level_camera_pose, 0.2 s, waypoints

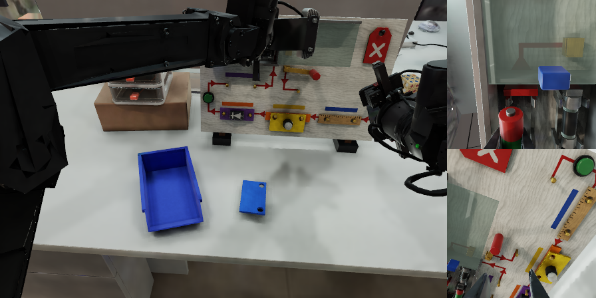R 260 262 427, -1 27 96, 46 85 -24, 30. L 80 197 577, 24 24 94, -1 97 -24, 15. Camera 483, 1 67 74, 100 -1 0
R565566357499527596546585476030 L520549394524524594499597476015

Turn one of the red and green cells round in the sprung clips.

L520551397523525594498597475000
